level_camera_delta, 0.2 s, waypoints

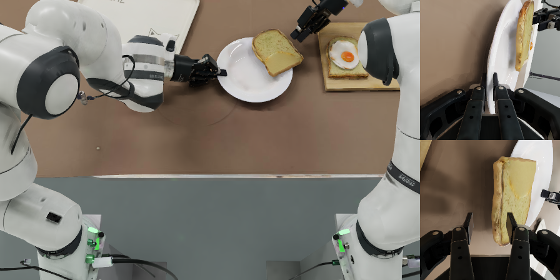R 257 1016 780, -64 66 -38, -56 -75 -35, 45. L 28 1038 662, 88 46 15, 45 -89 9, 10. Camera 1063, -1 92 40, 100 1 0

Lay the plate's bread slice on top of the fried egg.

R497507489496506504501 L496498502501500499490
